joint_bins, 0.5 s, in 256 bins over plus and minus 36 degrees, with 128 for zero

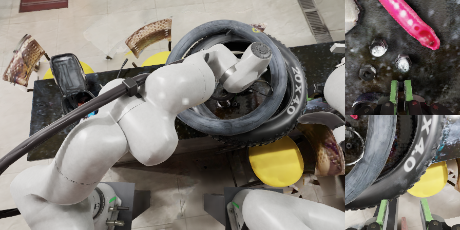R joints -12 -38 -11 -153 -4 124 -17, 356 -452 295, 17 0 -99, -1 -100 0, 44. L joints -45 53 -7 -75 7 128 -46, 479 -262 21, 0 0 -100, -9 -100 0, 12. Camera 67 -5 907, 33 3 -94, 4 -100 -1

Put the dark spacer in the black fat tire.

128 128 128 128 128 128 128 124 128 128 128 128 128 128 128 1
